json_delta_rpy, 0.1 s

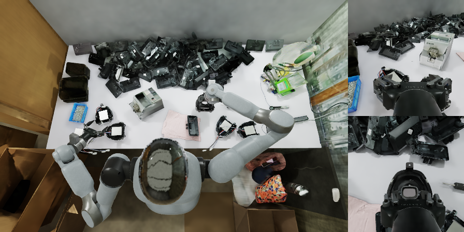R 472 -249 121, 20 0 -98, -4 -100 -1, 61. L 298 457 174, 75 -33 -57, -40 -92 -1, 102. Camera -9 -28 1302, 30 0 -95, 0 -100 0

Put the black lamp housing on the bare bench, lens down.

{"right": {"position": {"x": 2.3, "y": -5.0, "z": -6.5}, "rotation": {"roll": 0.0, "pitch": -0.1, "yaw": -0.5}, "grip": 0.19}}
